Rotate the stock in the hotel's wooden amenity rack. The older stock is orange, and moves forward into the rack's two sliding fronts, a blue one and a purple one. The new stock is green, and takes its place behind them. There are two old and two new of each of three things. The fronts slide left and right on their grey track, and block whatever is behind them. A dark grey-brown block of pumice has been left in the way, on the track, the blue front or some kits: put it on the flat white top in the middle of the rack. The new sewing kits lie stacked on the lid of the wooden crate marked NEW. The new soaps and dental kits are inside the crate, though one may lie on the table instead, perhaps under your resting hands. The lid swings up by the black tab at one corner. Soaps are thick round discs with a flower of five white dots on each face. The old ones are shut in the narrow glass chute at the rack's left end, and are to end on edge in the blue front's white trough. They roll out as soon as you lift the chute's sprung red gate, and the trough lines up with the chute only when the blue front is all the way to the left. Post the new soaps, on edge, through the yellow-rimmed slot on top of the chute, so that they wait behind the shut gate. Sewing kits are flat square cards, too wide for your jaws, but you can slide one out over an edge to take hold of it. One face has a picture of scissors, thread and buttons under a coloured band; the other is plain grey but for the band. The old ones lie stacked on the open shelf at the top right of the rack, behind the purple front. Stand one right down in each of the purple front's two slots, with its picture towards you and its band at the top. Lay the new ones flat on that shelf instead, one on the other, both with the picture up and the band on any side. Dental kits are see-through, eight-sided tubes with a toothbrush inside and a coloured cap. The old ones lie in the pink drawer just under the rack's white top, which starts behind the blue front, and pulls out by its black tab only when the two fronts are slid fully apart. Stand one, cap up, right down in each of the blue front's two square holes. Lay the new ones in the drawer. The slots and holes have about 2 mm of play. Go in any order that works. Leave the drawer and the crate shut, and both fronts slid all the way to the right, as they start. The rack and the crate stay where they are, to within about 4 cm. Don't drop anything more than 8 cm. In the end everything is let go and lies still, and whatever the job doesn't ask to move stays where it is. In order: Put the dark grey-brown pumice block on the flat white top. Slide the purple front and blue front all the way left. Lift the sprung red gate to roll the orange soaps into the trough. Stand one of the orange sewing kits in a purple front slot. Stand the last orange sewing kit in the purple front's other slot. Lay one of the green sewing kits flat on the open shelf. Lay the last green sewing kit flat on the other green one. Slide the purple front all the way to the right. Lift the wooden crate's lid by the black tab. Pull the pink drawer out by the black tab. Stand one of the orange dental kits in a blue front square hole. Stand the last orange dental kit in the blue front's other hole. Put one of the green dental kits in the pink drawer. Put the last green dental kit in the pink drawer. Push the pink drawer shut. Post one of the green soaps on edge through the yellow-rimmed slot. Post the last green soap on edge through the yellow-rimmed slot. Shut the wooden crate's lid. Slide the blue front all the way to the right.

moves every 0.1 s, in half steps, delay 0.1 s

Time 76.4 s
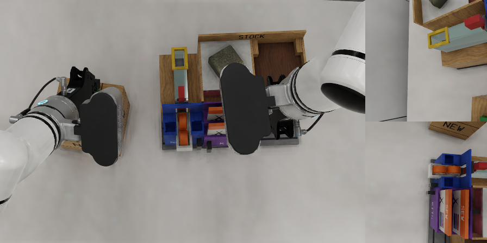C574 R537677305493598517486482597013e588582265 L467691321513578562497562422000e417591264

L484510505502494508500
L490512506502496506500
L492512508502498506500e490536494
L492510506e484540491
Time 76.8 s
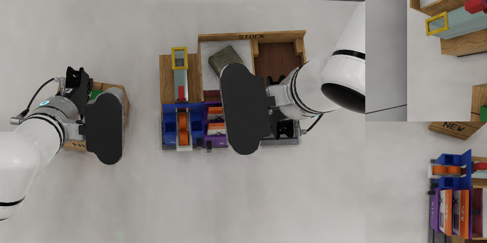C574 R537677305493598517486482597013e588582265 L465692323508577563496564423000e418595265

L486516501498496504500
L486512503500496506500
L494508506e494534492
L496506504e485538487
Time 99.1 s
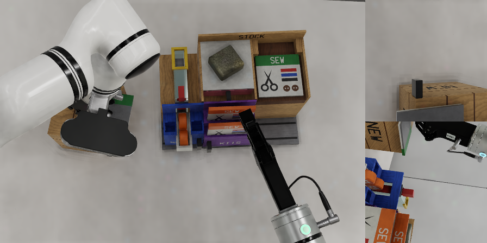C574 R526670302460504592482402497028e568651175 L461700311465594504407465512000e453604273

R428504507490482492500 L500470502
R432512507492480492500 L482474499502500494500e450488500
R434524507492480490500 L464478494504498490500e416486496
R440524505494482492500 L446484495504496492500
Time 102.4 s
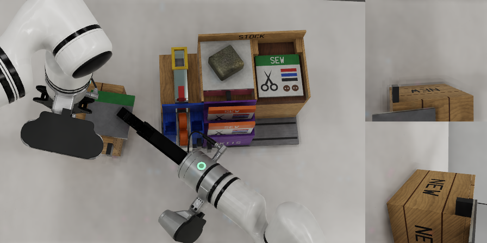C574 R479700310425528560468405504025e575657223 L455693310472596506405472513000e438599272

R496472502500500500488
R500476502
R500486500500500498489
R502496502500500498489
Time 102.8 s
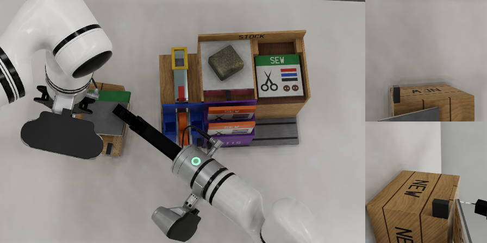C574 R477694310425528560468405504008e578656226 L455693310473596506405472514000e438599272

R504504502500500500494
R500502498500500500494
R500502500500500500494
R518476497498500502494
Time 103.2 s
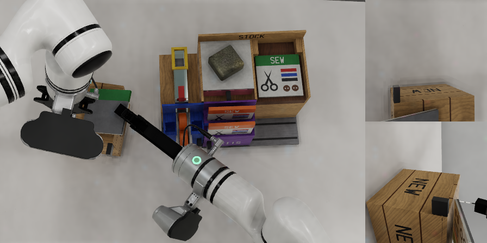C574 R477694310425528560468405504006e579655227 L455693310473596506405472514000e438599272

R538454496498502504494
R540466500
R552482502496504504494
R562478499495504512494
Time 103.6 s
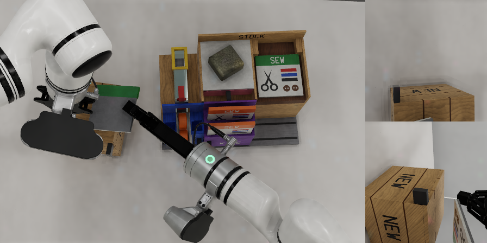C574 R483687309425526560471405505006e587652227 L455693310473596506405472514000e438599272

R574476503495506514494
R554486501494506508494
R552484500494506508494
R562478499495506512494
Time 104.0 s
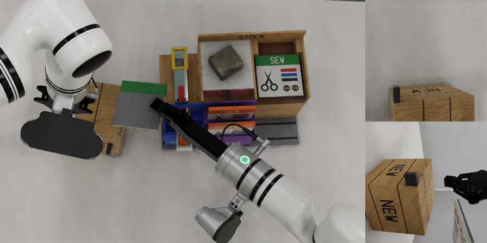C574 R494682309425522562479403510006e595650222 L455693310473596506405472514000e438599272

R576476502495508514494
R552484500496504508494
R550484498496504508494
R560476499495506514494
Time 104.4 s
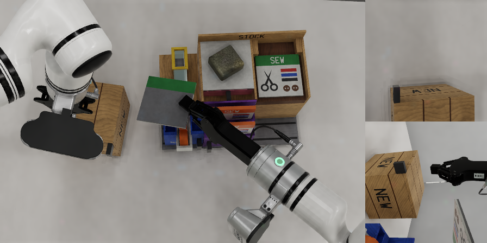C574 R506677309425518564489402514006e602647216 L455693310473596506405472514000e438599272

R574474501493508514494
R552482498494504508494
R550482498496504508494
R560476499495506512494e515490467
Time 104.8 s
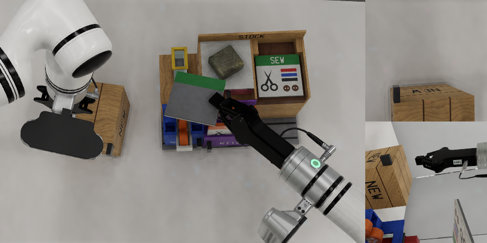C574 R516672309426514566497402518006e606644211 L455693310473596506405472514000e438599272

R572474501495508514494
R550484496498504508494
R552484498496504510494
R562476499495506512494
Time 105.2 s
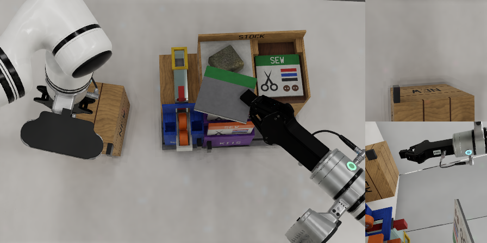C574 R527667309427510568506402520006e609642206 L455693310473596506405472514000e438599272

R574476501493508512494
R550484498496504508494
R552482498496504510494
R560476497495504514494
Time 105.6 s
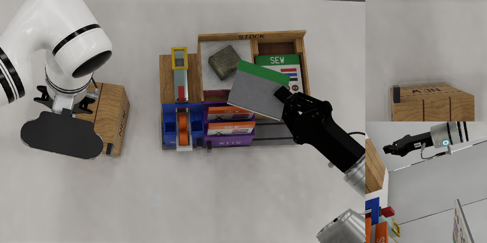C574 R539663309429506570515404524006e612638202 L455693310473596506405472514000e438599272

R572474499495506514494
R550482498496504508494
R550482498494506508494
R562476497495506512494
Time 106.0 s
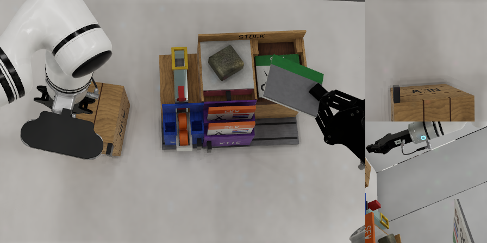C574 R550658308431502572524407526006e615635199 L455693310473596506405472514000e438599272

R574472499495506514494
R550480498496504508494
R520492499468502538494e506490496
R504500498437500569494e508486502
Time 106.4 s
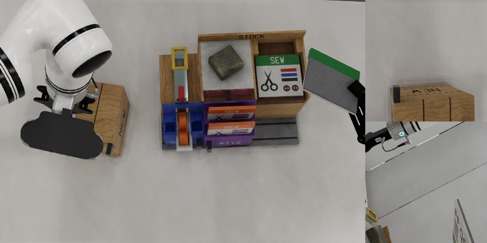C574 R561654308434500575537413533006e617631198 L455693310473596506405472514000e438599272

R502500498431500577494
R504498500431500577494
R502500502430500579494
R504498502430500579494
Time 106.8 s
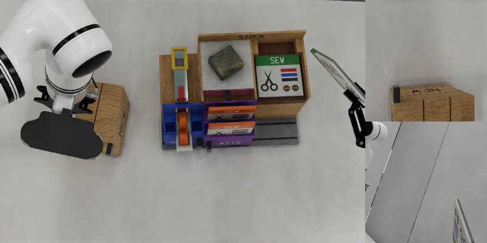C574 R560654308434500575572473564006e620627200 L455693310473596506405472514000e438599272

R504498500431500577494
R504498502431500577494
R502498502430500579494
R502498502431500577494e509482516
